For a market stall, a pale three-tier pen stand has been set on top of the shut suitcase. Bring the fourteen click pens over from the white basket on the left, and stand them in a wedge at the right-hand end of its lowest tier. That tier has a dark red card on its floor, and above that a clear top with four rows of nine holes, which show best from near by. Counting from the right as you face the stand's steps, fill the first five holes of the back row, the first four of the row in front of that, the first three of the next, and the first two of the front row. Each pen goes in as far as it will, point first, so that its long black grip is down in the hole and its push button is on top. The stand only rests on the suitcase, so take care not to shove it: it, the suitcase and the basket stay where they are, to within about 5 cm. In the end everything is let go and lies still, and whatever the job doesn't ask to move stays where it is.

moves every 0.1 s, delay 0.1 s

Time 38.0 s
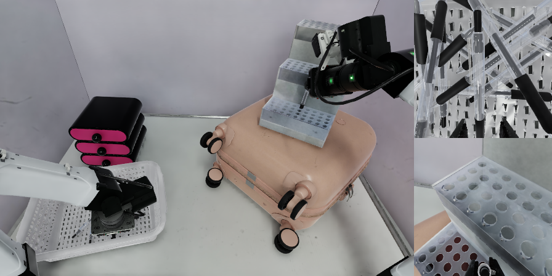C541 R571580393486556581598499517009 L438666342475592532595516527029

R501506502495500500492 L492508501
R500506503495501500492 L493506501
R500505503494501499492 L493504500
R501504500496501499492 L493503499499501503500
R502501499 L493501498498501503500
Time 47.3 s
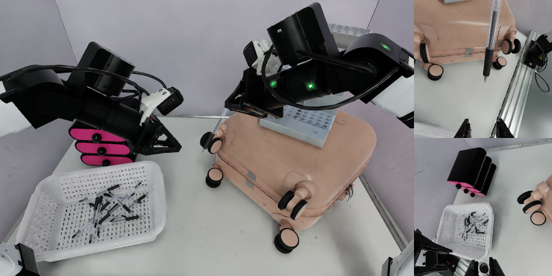C541 R518571358440559553579552532009 L487591343575564518544473414022

R598466529525515476492 L427562508492462516500
R595478531522515473492 L425561510494460515500
R591488532518515471492 L425561511495459515500
R581497531513513472492 L424561510496459515500
R571504530509510474492 L424560510497460516500
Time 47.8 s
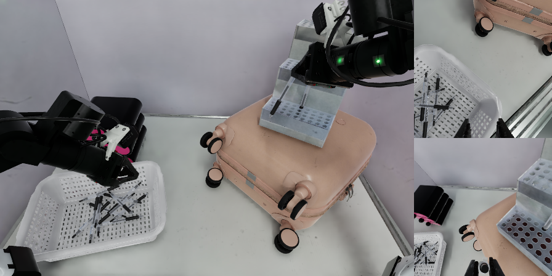C541 R556559370471552580596519522009 L456617344546579541582479447022

R556508532506506480492 L428556510498463515500
R546508534504503485492 L432552508498465514500
R530504534504500492492 L441544507500470512500
R516500533504496497492 L449537506501474511500
R502501529503494500492 L461528507502479509500
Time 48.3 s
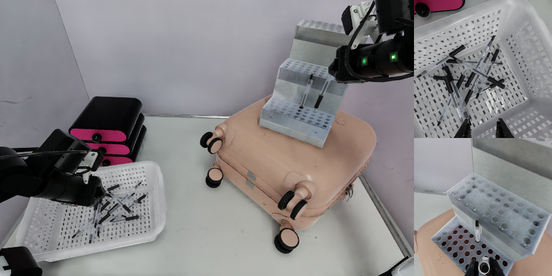C541 R577562380490554584599500512009 L433635345517585549598492481022

R495505528501494500492 L469521508503483507500
R492505522501494501492 L479513508503488505500
R492503517501495501492 L485508507503491504500
R495498511502496502492 L492503506503494502500
R495497508502497502492 L495502505502496502500
